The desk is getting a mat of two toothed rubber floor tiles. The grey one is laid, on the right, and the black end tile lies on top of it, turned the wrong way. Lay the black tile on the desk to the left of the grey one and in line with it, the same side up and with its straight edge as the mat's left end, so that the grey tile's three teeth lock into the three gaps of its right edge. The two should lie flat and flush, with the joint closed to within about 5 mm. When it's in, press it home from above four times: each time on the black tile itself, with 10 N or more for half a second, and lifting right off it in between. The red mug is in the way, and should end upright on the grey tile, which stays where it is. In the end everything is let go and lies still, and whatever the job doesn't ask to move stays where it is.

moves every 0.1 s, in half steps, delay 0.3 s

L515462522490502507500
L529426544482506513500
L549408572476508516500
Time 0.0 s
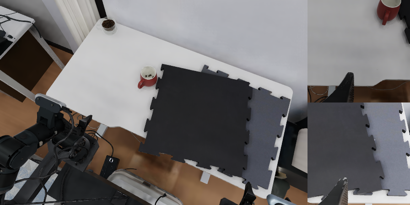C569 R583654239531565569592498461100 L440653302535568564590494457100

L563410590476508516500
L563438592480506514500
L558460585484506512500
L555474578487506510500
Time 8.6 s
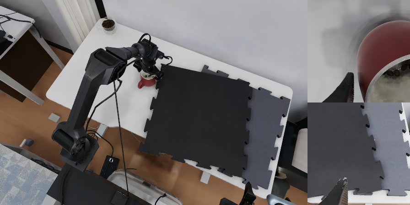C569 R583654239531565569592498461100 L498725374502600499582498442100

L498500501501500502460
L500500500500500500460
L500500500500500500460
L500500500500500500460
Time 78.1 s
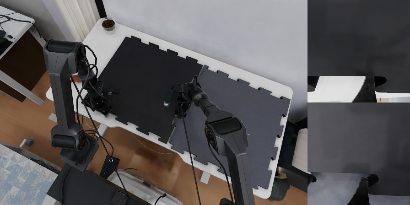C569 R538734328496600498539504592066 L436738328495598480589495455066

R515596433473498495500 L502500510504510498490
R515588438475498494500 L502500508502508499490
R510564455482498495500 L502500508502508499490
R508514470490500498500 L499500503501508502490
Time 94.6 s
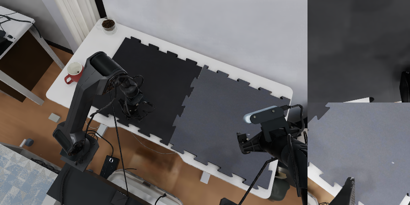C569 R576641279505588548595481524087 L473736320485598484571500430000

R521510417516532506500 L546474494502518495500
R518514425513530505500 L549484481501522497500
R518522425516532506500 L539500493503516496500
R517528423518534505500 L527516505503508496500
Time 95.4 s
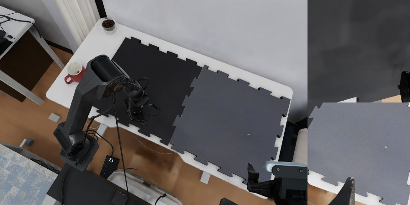C569 R581642252517576563598487488087 L479734318485598486564499423000

R505548455518528509500 L515518513504502494500
R509556454522532509500 L515522513505502496500
R509546467515526508500 L515522513505502496500
R508528483506516504500 L515528513505502496500
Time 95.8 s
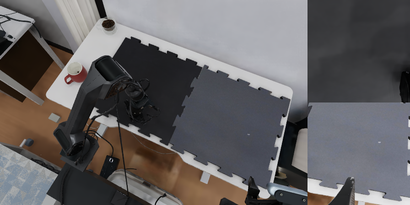C569 R582648243525569568596492472087 L478736317485598485564498423000

R507510497500508500500 L515536513504502494500
R506504499 L515534513504502494500
R505504502 L515534513504502494500
R504504503 L515534513505502491500
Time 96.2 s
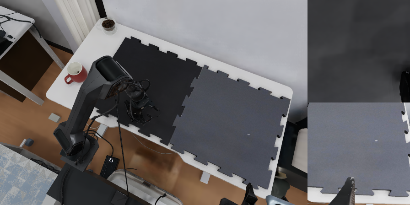C569 R582653239530565570592498462087 L478736317484598485564499423000

R504504503 L515534513505502491500
R504502503 L515534513505502491500
L515534513505502491500
L515504513505502491500
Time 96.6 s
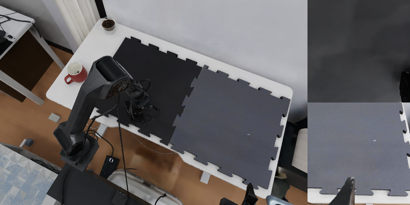C569 R582654239531565570592498461087 L478736317483597485564499423000

L515474513505502491500
L515468513505502491500
L536470501504512494500
L549478488503518496500
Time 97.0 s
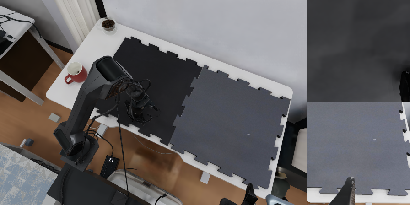C569 R583654239531565569592498461087 L479736317483598485564499423000

L546486480499520498500
L537504494501512497500
L524520504502506495500
L514522507
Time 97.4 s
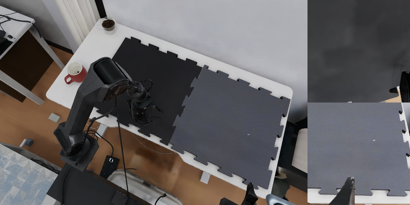C569 R583654239531565569592498461087 L483732316484598487559499419000

L514524507
L516522510502502495500
L517518512504502494500
L517516512504502494500
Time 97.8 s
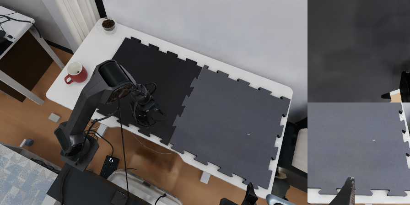C569 R583654239531565569592498461087 L484734315483598487556499417000

L516522510
L516522510
L516528510504502494500
L516532510504502494500
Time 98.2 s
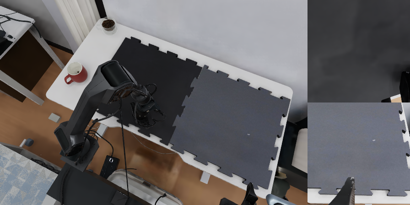C569 R583654239531565569592498461087 L484736315483598487556499417000

L516536510504500494500
L516534510504502494500
L516534510504502494500
L516534510504500494500
L516534510504500494500
L516534510503502492500
L516534510505502491500
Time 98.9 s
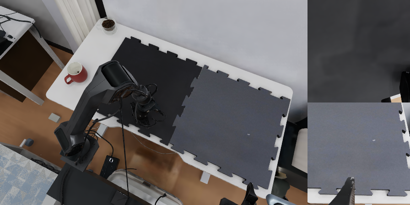C569 R583654239531565569592498461087 L484736315482598487556499417000

L516534510505502491500
L516534510503502492500
L516534510503502492500
L516534510505502491500
L516534510505500491500
L516534510505502491500
L516534510503502492500
L516490510503502492514
L515444513505502491513
L498420523503502492522
L480406532504502494513
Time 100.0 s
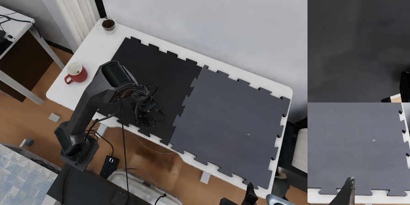C569 R583654239531565569592498461087 L484736315482597487556499417002

L453428542499500498519
L437450550500500500513
L435466555500502500507
L434470556502504499512
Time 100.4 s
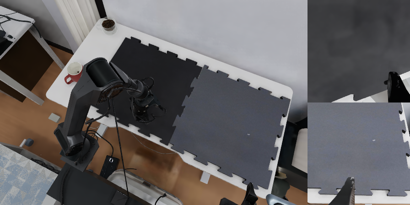C569 R583654239531565569592498461087 L483723319486598489556499417029

L433472559502504499512
L433472559502506499506
L453480542
L452480543502506499512
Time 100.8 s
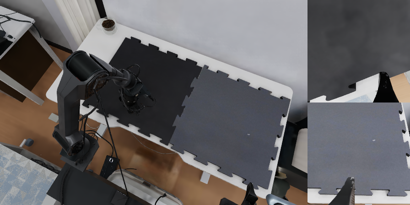C569 R583654239531565569592498461087 L473719326486598488557498418044

L447476547502504499512
L436472557502504499507
L455478546
L457476549504504498512
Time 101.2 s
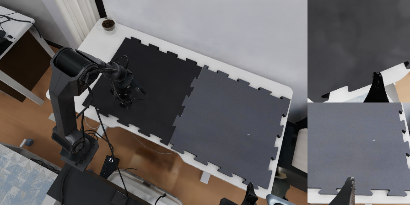C569 R583654239531565569592498461087 L464716333486598487557498418055

L451474556504504498512
L439470567504504498507
L454476553504506498500
L454476553504506498512
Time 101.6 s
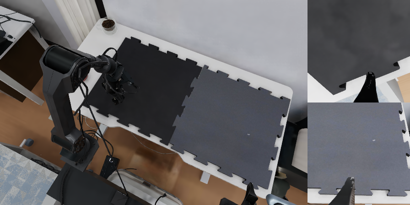C569 R583654239531565569592498461087 L455714338486598486557497418066

L449474555504506498512
L438470565506504499507
L453476551
L452476549504502500512
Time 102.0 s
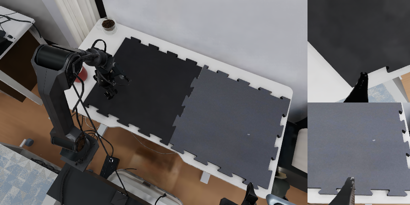C569 R583654239531565569592498461087 L446711347487598486557496418081

L446474554504502500512
L440474560504500500506
L433478560504492498506
L431480559504486498506
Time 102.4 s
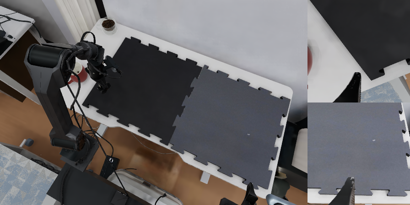C569 R583654239531565569592498461087 L439708353487598487557497418090

L450486544502490499500
L459490539504482498500
L461492539505472497500
L458494542509462496500
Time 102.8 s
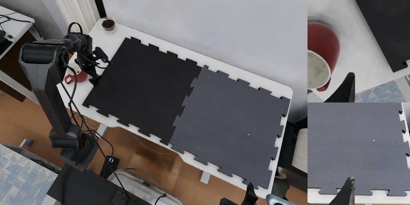C569 R583654239531565569592498461087 L427704362488599488562498422098

L455494541511454495500
L457496540511452495500
L458496542509452496500
L458496542509452496500
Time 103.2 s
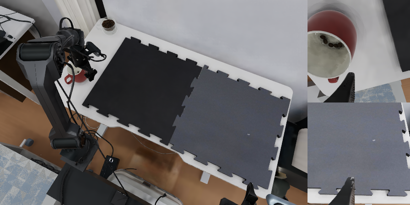C569 R583654239531565569592498461087 L422704367490599488572499431098

L458494542509450496500
L458494542511450495500
L458494542511450495500
L459494539511454495500
